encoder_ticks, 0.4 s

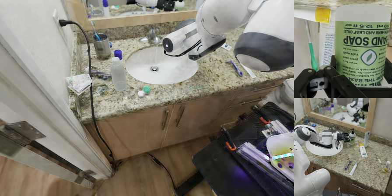R joints 47 61 -52 -98 -59 133 134, 714 -154 88, 32 -94 -14, 95 32 -1, 66. Camera 144 570 509, 51 -34 -79, -52 -86 3
2584,2745,1461,928,1375,3560,3572,66

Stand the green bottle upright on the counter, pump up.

2588,2794,1448,975,1358,3549,3602,26
